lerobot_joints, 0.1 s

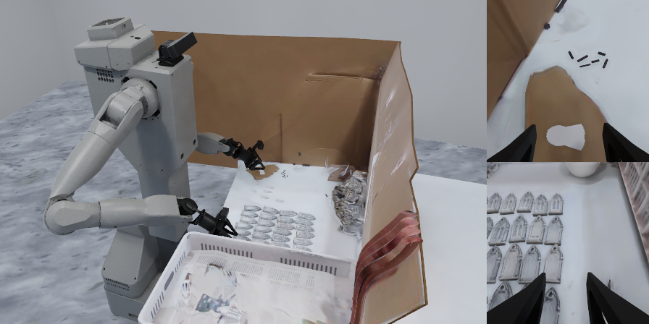R joints 22 -59 22 126 -61 -8 -35, 439 -263 125, 86 11 -50, 8 -99 -9, 36. L joints -34 2 1 -125 23 35 -41, 363 326 63, 63 46 -63, 53 -84 -9, 56. Camera 887 -1392 1306, -28 78 -56, 94 34 0
{"right_j1.pos": 21.6, "right_j2.pos": -59.1, "right_j3.pos": 21.8, "right_j4.pos": 125.9, "right_j5.pos": -60.5, "right_j6.pos": -7.9, "right_j7.pos": -35.3, "right_grip.pos": 40, "left_j1.pos": -34.0, "left_j2.pos": 2.1, "left_j3.pos": 1.2, "left_j4.pos": -124.7, "left_j5.pos": 23.1, "left_j6.pos": 35.2, "left_j7.pos": -41.3, "left_grip.pos": 62}

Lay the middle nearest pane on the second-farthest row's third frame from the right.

{"right_j1.pos": 21.6, "right_j2.pos": -59.1, "right_j3.pos": 21.8, "right_j4.pos": 126.0, "right_j5.pos": -60.5, "right_j6.pos": -7.9, "right_j7.pos": -35.3, "right_grip.pos": 41, "left_j1.pos": -34.3, "left_j2.pos": 2.6, "left_j3.pos": 1.2, "left_j4.pos": -124.7, "left_j5.pos": 20.9, "left_j6.pos": 34.6, "left_j7.pos": -37.5, "left_grip.pos": 63}
